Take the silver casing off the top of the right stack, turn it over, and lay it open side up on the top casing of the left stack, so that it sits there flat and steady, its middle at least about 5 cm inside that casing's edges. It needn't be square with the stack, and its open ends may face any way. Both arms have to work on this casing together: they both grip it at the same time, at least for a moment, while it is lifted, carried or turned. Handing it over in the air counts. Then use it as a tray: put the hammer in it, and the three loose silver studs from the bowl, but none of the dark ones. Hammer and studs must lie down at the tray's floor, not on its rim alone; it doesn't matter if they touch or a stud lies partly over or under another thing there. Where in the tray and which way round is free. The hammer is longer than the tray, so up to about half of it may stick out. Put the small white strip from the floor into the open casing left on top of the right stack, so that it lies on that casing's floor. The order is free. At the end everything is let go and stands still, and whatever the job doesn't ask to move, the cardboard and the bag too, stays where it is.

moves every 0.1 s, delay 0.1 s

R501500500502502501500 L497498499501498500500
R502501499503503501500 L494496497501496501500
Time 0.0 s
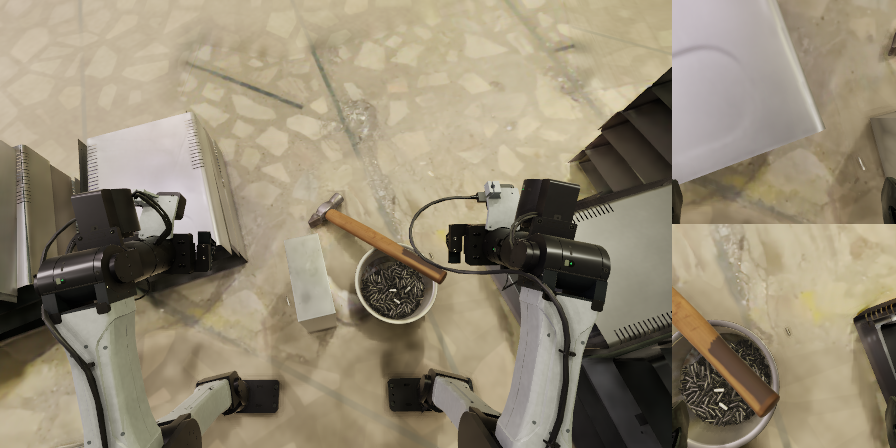C566 R565647305499588547600500502098 L429646302501588547600499500098

R505502498507508503500 L485490493503490502493
R508499497512512504500 L478484489506484503493
R511497496517516506500 L470476484509478504488
R512495498521518507500 L467469482511475505492
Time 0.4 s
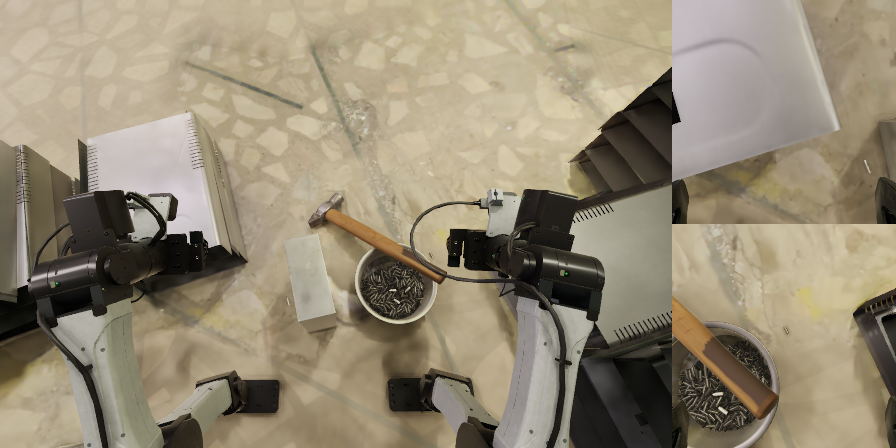C566 R567650303501587549600502494098 L425645300495588547600501508090

R513495501523519508500 L464466481512474506489
R513494504523520508500 L463465482512473506492
R514492506524520508494 L463467481511473506488
R515491506524520508494 L463467481511472506492
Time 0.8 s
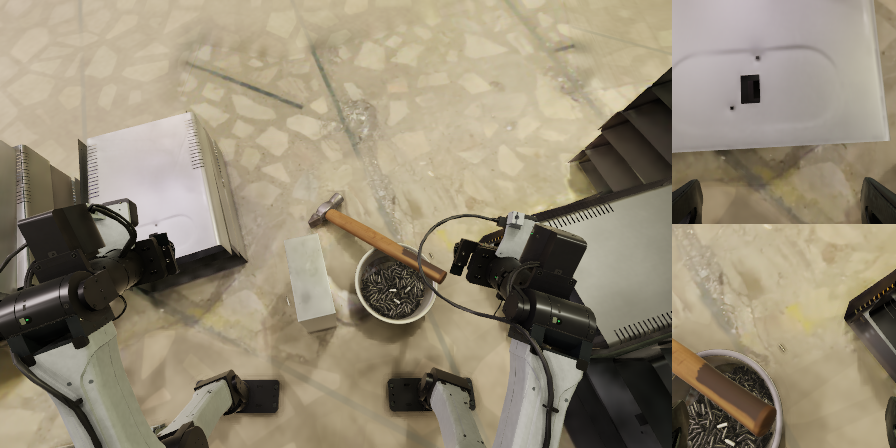C566 R570652300506579561597510478098 L416638296481583552596504529078

R516491505524520507495 L463467480512472507489
R516490504525520507500 L463467479512472507493
R516490504525521507500 L463466479513472507489
R518489503525522507500 L462464480513472508492
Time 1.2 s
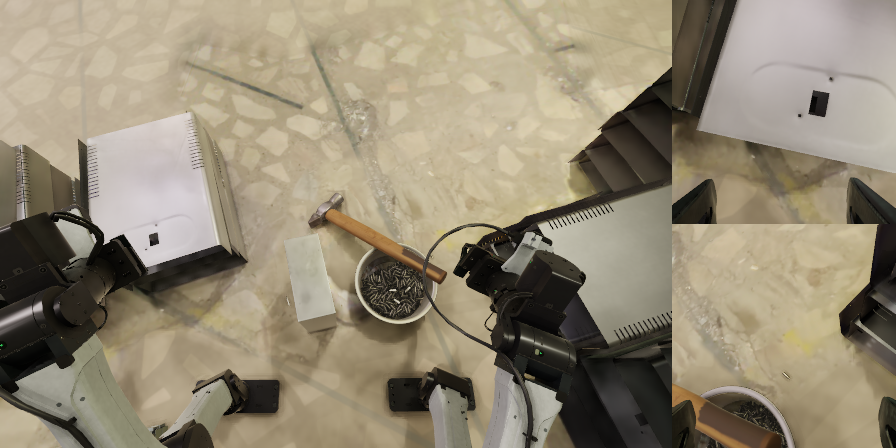C566 R574654299513567573590522463092 L405631291463578550584506553064

R520488503525522507500 L462464480513472508488
R522488501525523507500 L462465481513472508492
R523488500525523507495 L465470485512475506491
R522488499525523507495 L469475488510479506494
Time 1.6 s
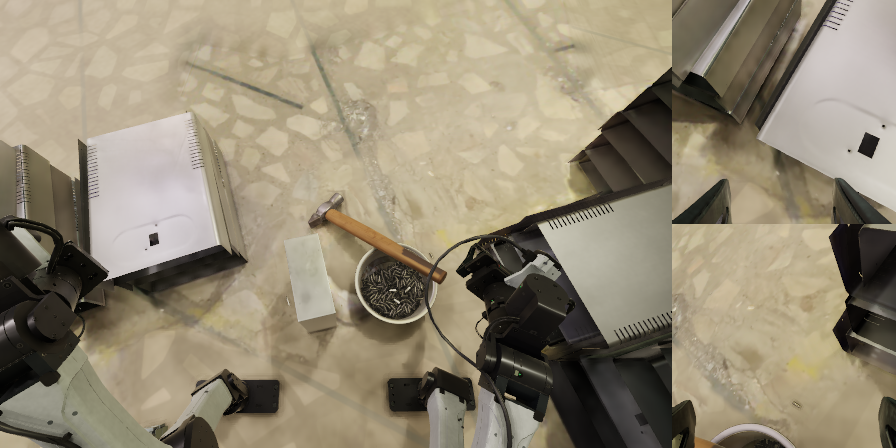C566 R578657298525552581577539450091 L393622284443569544565504576049

R522487498525523506495 L478480492508485505500
R522486497525524506500 L486484494506489504500
R523487497525524506500 L491486496505493503500
R522486496526523507500 L493488497505495503500
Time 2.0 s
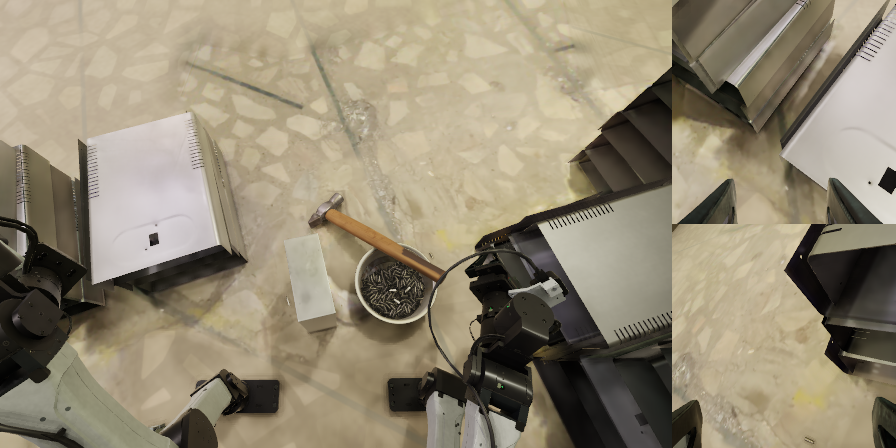C566 R583658296540539583563554444085 L388618282436566539554502584045

R522486494526524506500 L495491498504496502500
R522485493527524506500 L496492498503497502500
R521486492527524506495 L496492498503497502500
R522486491527524506495 L496492498503497503500
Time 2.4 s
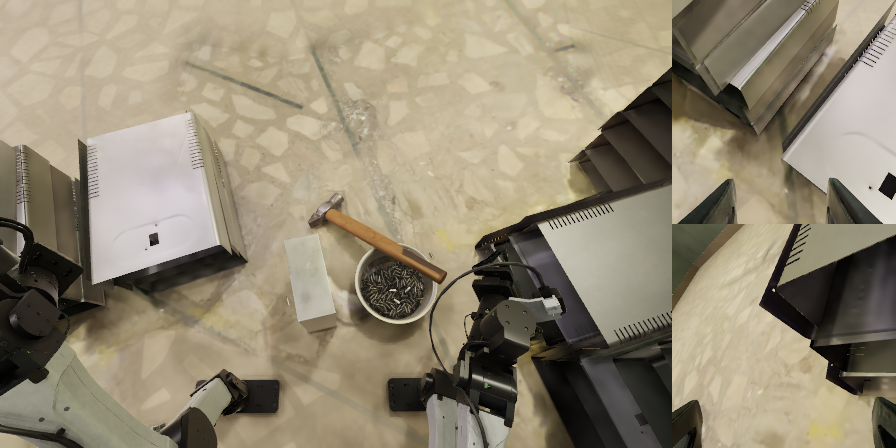C566 R586659295552529580549567444085 L387618281435565539553502585045

R522485489528524506495 L497493499503497502500
R522485488528524506500 L497494499503498502500
R522486487528524506500 L499495500
R521487487528524507500 L500497500
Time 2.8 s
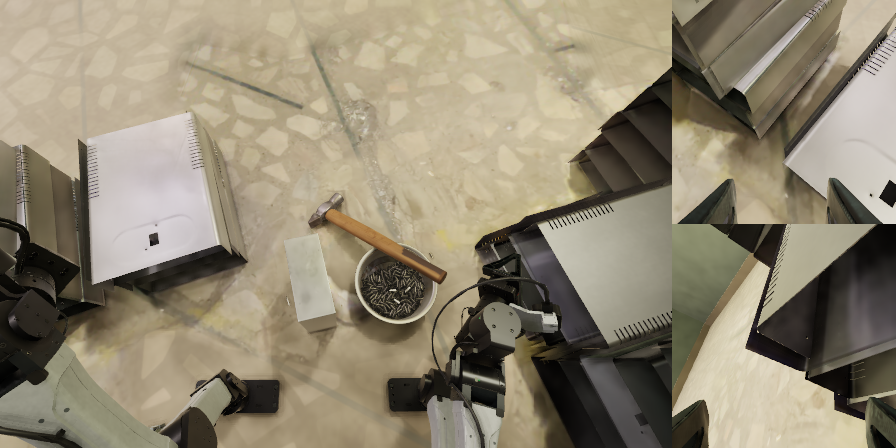C566 R592661293568517571531582451078 L386616281433563539550501586045

R520490487527524507500
R519492487527524507500
R519492486527524507495
R518492485527523506495
